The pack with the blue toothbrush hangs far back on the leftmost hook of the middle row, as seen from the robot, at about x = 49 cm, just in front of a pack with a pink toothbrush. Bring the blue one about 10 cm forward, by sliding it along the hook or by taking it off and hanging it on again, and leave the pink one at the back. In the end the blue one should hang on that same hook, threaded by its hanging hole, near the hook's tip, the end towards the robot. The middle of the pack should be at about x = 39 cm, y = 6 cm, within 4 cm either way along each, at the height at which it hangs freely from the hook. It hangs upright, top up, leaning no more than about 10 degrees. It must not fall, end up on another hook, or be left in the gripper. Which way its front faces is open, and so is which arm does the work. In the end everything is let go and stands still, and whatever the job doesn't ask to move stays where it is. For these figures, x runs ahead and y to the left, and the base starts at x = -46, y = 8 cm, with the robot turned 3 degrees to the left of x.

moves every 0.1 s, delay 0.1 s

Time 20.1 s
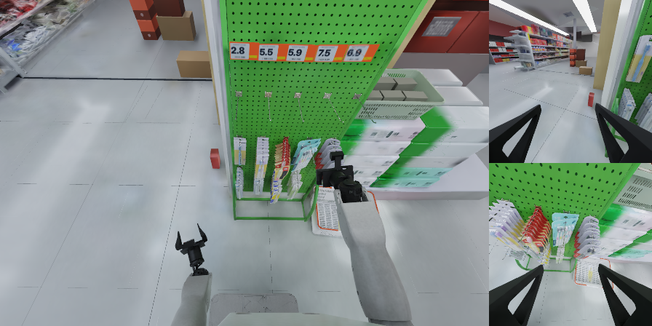C556 R589678364509559580598483502090e580652211 L433738319462500593593502538089e466652203 E500555

B519504481
B519504481
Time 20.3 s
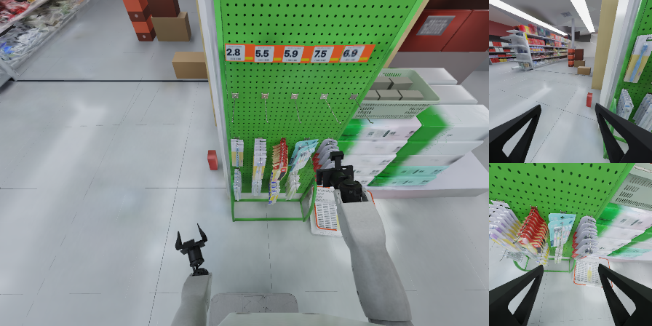C556 R589678364509559580598483502090e580652211 L433738319462500593593502538089e466652203 E500555

B519504481
B519504481
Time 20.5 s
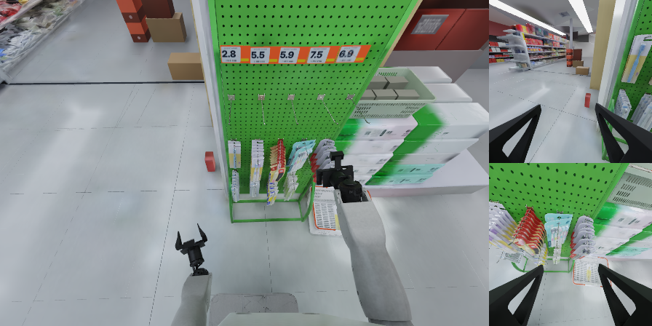C556 R589678364509559580598483502090e580652211 L433738319462500593593502538089e466652203 E500555

B520503481
B520503481
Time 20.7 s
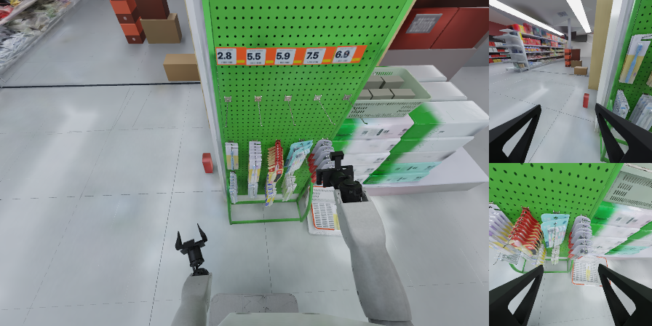C556 R589678364509559580598483502090e580652211 L433738319462500593593502538089e466652203 E500555

B520503481
B520503481
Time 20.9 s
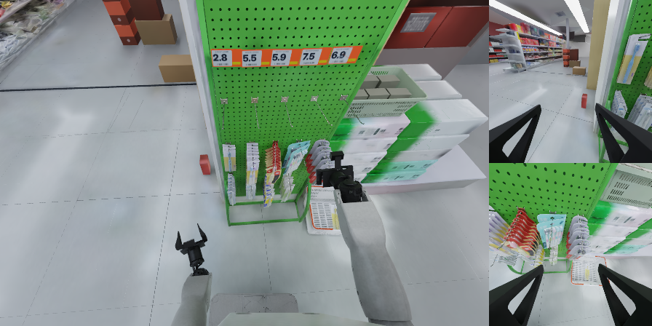C556 R589678364509559580598483502090e580652211 L433738319462500593593502538089e466652203 E500555

B520503481
B520502480
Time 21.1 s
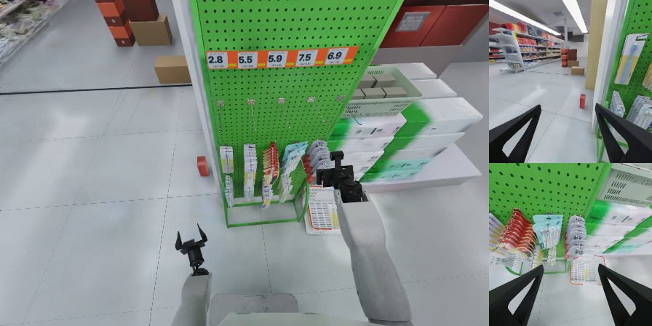C556 R589678364509559580598483502090e580652211 L433738319462500593593502538089e466652203 E500555

B520502480
B520502481
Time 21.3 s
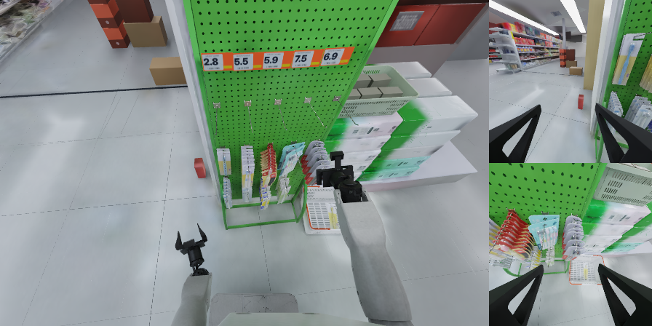C556 R589678364509559580598483502090e580652211 L433738319462500593593502538089e466652203 E500555

B520502481
B520503481
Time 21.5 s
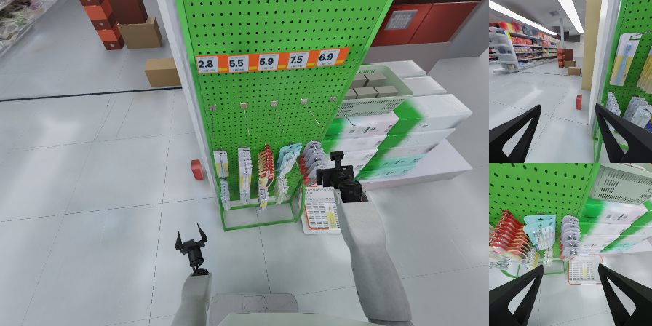C556 R589678364509559580598483502090e580652211 L433738319462500593593502538089e466652203 E500555

B520503481
B520503481
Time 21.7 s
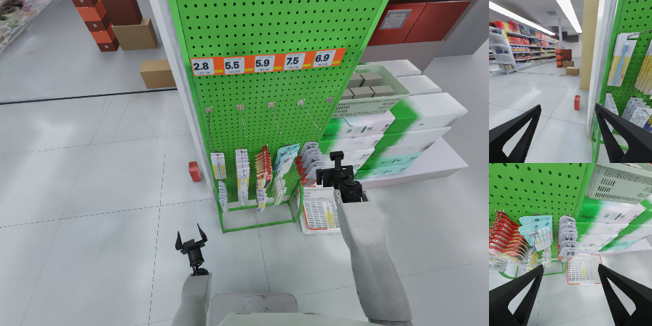C556 R589678364509559580598483502090e580652211 L433738319462500593593502538089e466652203 E500555

B520503481
B520502481
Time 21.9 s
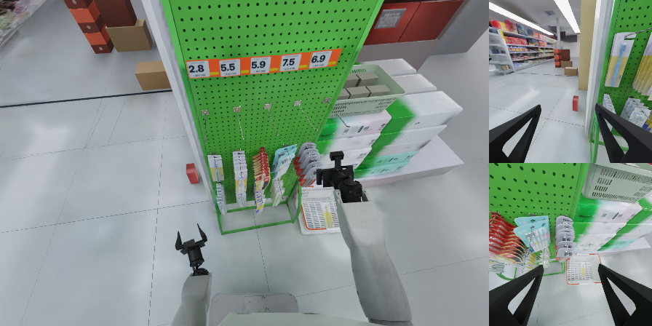C556 R589678364509559580598483502090e580652211 L433738319462500593593502538089e466652203 E500555

B520502481
B520502481
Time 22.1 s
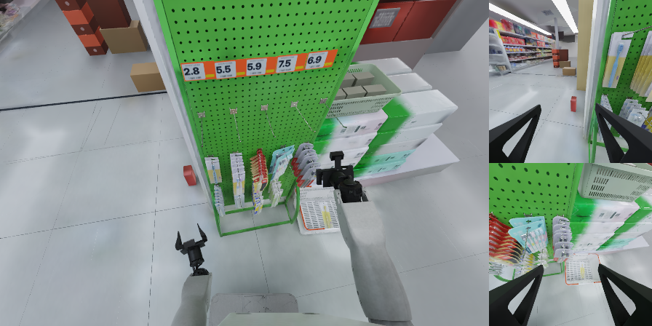C556 R589678364509559580598483502090e580652211 L433738319462500593593502538089e466652203 E500555

B520503481
B520503481
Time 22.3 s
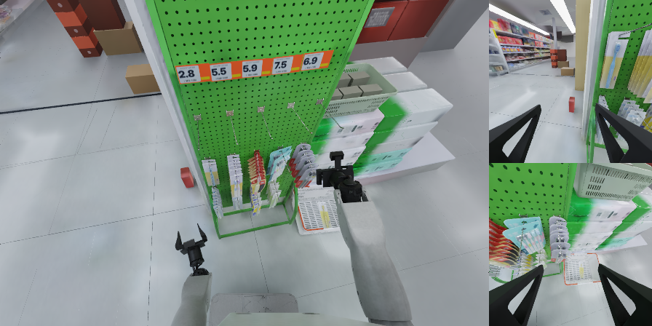C556 R589678364509559580598483502090e580652211 L433738319462500593593502538089e466652203 E500555

B520503481
B520503481
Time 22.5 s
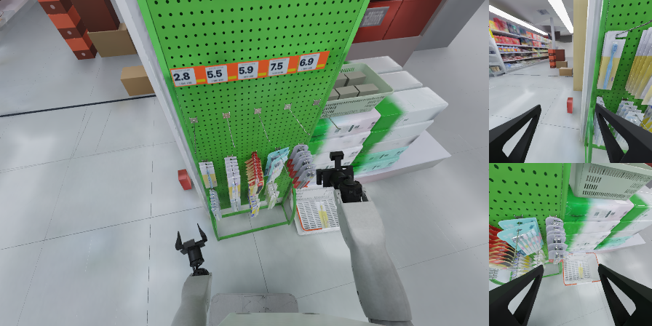C556 R589678364509559580598483502090e580652211 L433738319462500593593502538089e466652203 E500555

B520502481
B520502481
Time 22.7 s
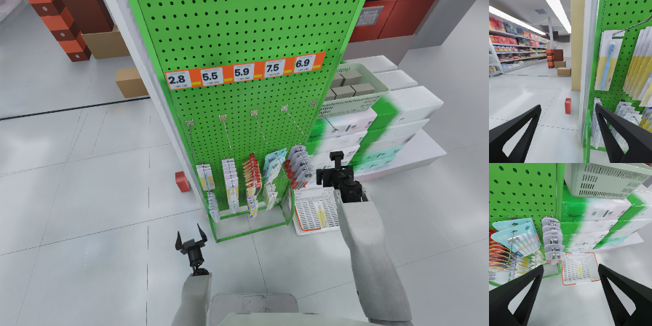C556 R589678364509559580598483502090e580652211 L433738319462500593593502538089e466652203 E500555

B520502481
B520503481
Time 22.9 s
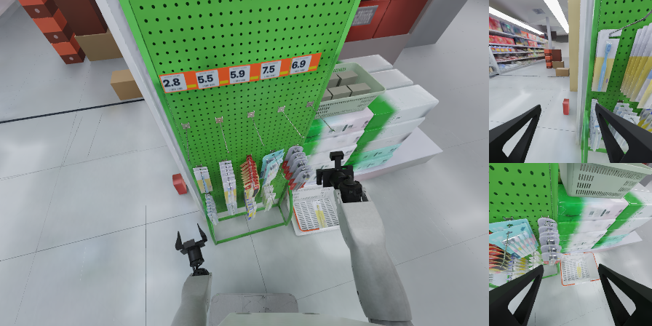C556 R589678364509559580598483502090e580652211 L433738319462500593593502538089e466652203 E500555

B520503481
B520503481
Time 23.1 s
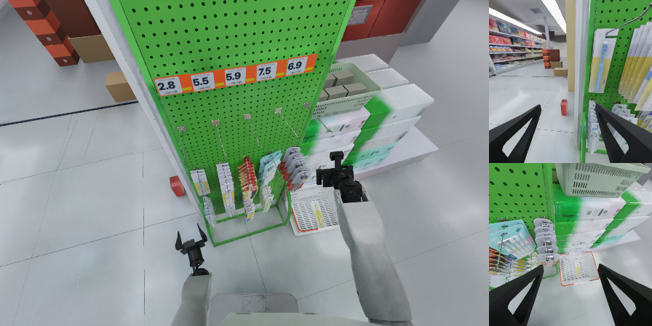C556 R589678364509559580598483502090e580652211 L433738319462500593593502538089e466652203 E500555

B520503481
B520503481
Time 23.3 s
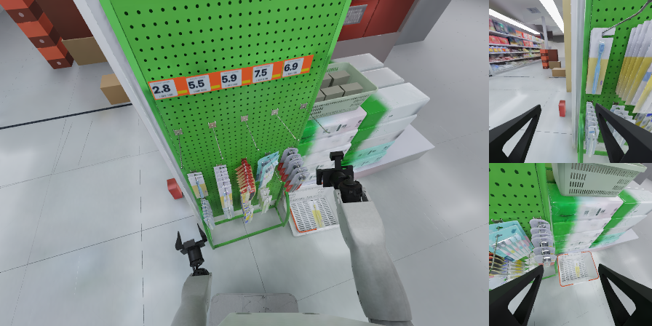C556 R589678364509559580598483502090e580652211 L433738319462500593593502538089e466652203 E500555

B520503480
B520503480
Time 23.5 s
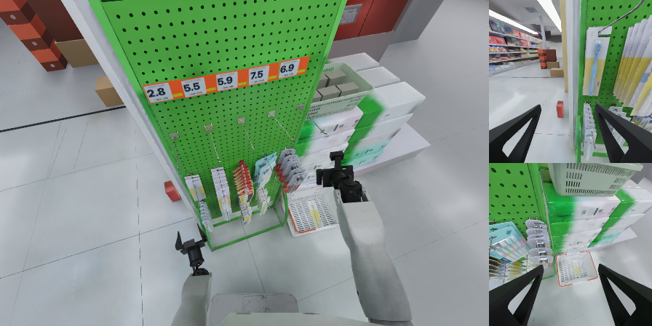C556 R589678364509559580598483502090e580652211 L433738319462500593593502538089e466652203 E500555

B520503481
B520503481
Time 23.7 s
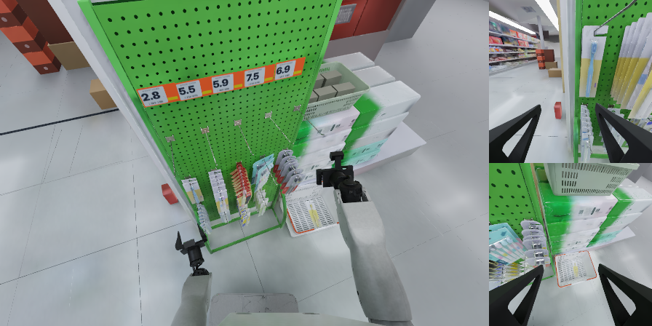C556 R589678364509559580598483502090e580652211 L433738319462500593593502538089e466652203 E500555

B520502481
B520502481
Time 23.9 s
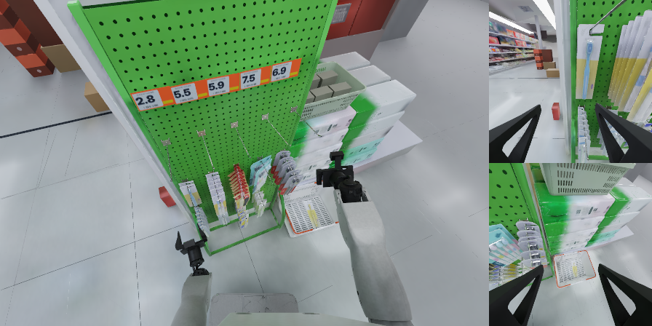C556 R589678364509559580598483502090e580652211 L433738319462500593593502538089e466652203 E500555

B521502481
B521503481
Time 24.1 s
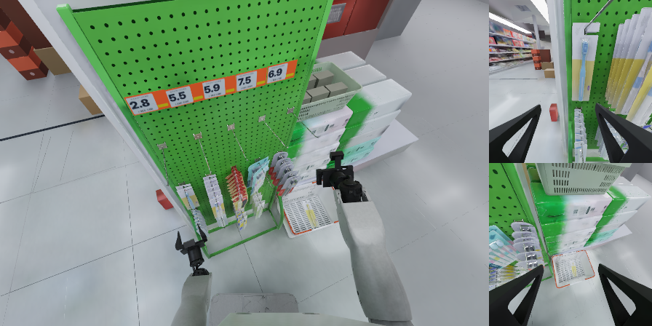C556 R589678364509559580598483502090e580652211 L433738319462500593593502538089e466652203 E500555

B521503481
B520503481
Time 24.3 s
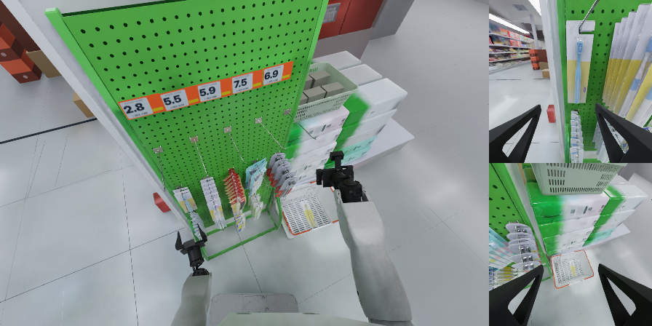C556 R589678364509559580598483502090e580652211 L433738319462500593593502538089e466652203 E500555

B520503481
B520503481
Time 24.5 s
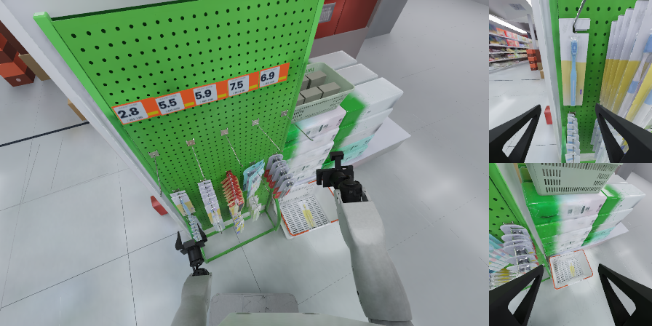C556 R589678364509559580598483502090e580652211 L433738319462500593593502538089e466652203 E500555

B515502486
B510501492
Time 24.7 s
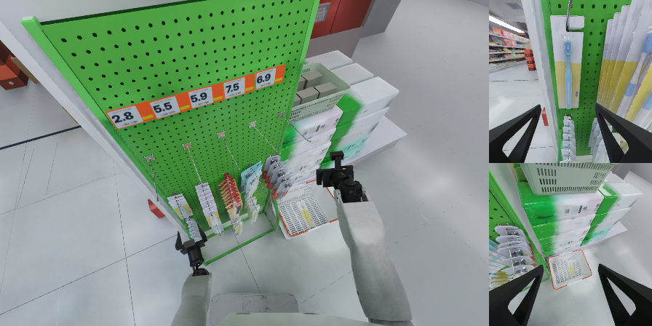C556 R589678364509559580598483502090e580652211 L433738319462500593593502538089e466652203 E500555

B506500497
hold
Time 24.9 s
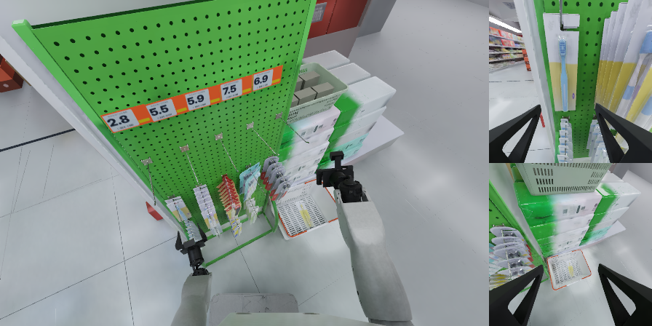C556 R589678364509559580598483502090e580652211 L433738319462500593593502538089e466652203 E500555

hold
hold
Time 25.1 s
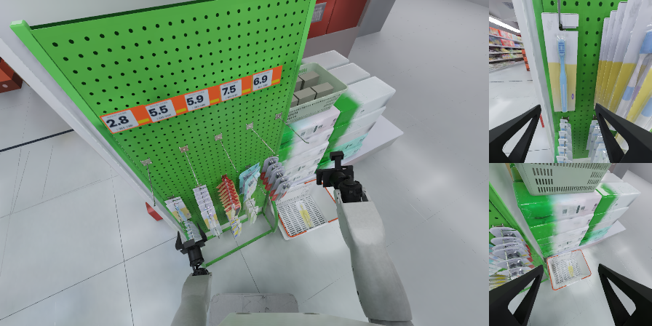C556 R589678364509559580598483502090e580652211 L433738319462500593593502538089e466652203 E500555

hold
L497500503501500500500
L493500506
L487499515
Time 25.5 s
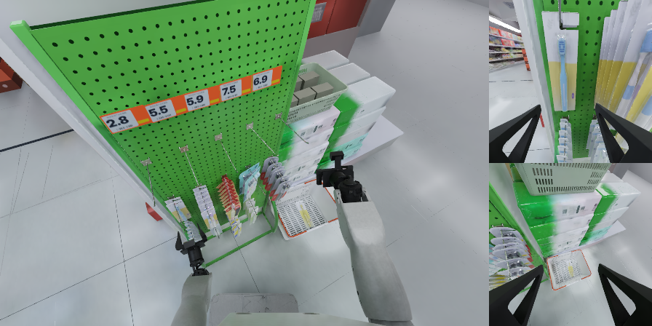C556 R589678364509559580598483502090e580652211 L433739318462501592592501538089e466652204 E500555

L482497523
L478496529
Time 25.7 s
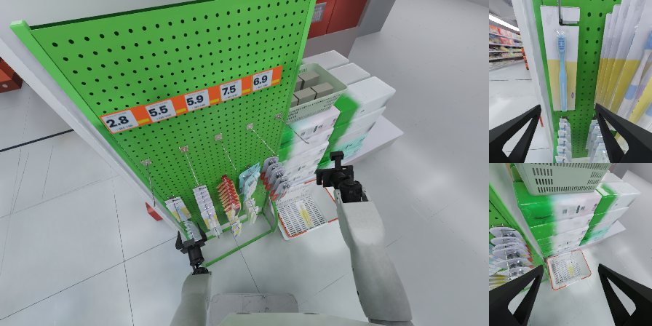C556 R589678364509559580598483502090e580652211 L432739321462501593593501538089e465652206 E500555

L479495528e482500528
L486496524501500501500e485499524
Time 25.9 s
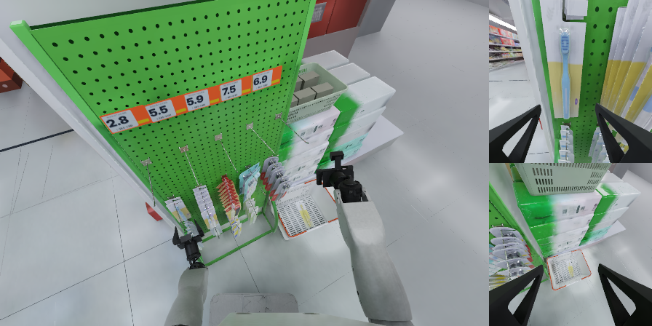C556 R589678364509559580598483502090e580652211 L427739326461500592592501539089e463653211 E500555

L490498519
L490499515
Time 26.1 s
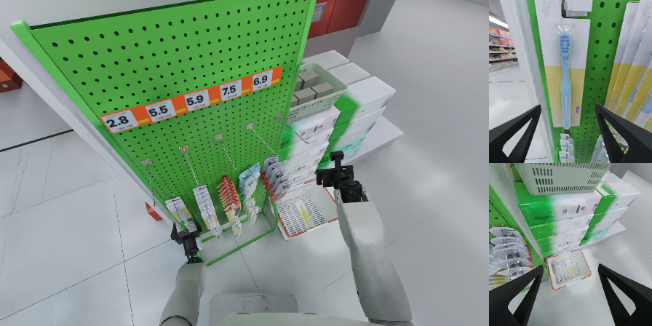C556 R589678364509559580598483502090e580652211 L424738331462499593593502538089e459653216 E500555

L494499513
L495498511
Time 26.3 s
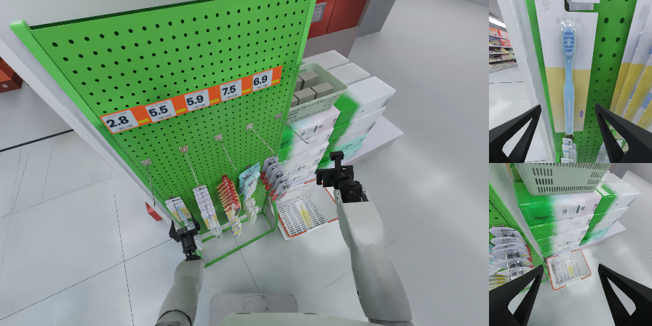C556 R589678364509559580598483502090e580652211 L423738332462499592592502538089e459652218 E500555

L496498510
L497499507
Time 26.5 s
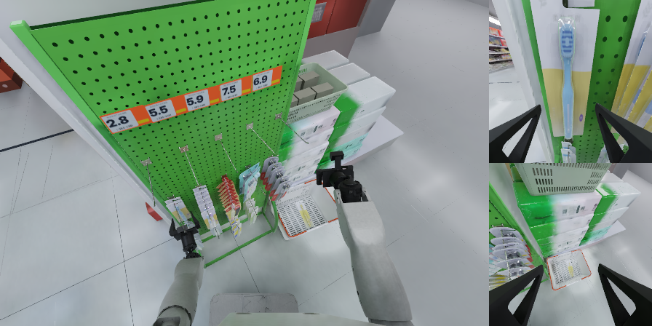C556 R589678364509559580598483502090e580652211 L423738334462499592592502538089e459652220 E500555

L497499507
L497499507
